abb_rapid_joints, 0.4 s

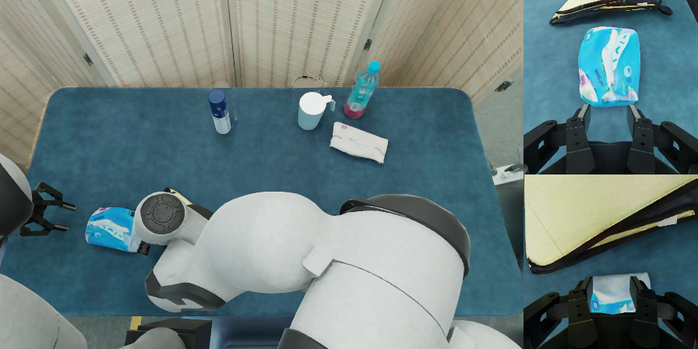R joints 39 29 19 -127 -12 176 124, 303 304 75, 9 37 -92, -97 23 0, 43. L joints 14 28 38 -125 -37 108 126, 318 533 78, -3 -58 -81, -100 6 0, 43. Camera 155 13 886, 36 2 -93, 6 -100 0
T_ROB_R: MoveAbsJ [39.4,29.5,19.0,-127.1,-12.1,176.0,124.2], vmax, fine, tool0;
T_ROB_R: g_MoveTo 42.9;
T_ROB_L: MoveAbsJ [13.9,27.7,38.4,-124.6,-37.3,108.3,126.4], vmax, fine, tool0;
T_ROB_L: g_MoveTo 42.9;

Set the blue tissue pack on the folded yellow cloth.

T_ROB_R: MoveAbsJ [36.1,31.2,22.3,-128.4,-12.8,182.7,121.2], vmax, fine, tool0;
